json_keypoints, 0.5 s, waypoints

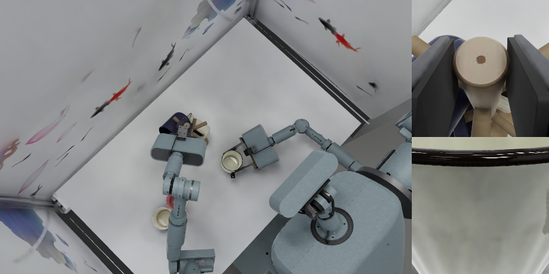R 351 -43 45, 31 86 -40, 94 -34 0, 77. L 525 20 305, 40 -57 -72, -81 -58 1, 25. Camera 277 179 1443, 15 -16 -98, -71 -70 0
{"right": {"points": [313.4, -146.4, 93.6, 305.1, -26.5, 45.5, 396.2, -59.5, 45.1]}, "left": {"points": [476.2, 88.6, 391.1, 506.5, 7.3, 305.3, 542.7, 33.3, 305.0]}}

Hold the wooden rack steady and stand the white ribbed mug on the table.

{"right": {"points": [313.4, -146.1, 94.3, 299.9, -24.6, 45.4, 401.4, -61.4, 45.2]}, "left": {"points": [476.0, 88.0, 391.5, 494.6, -1.6, 305.5, 554.4, 42.1, 304.8]}}
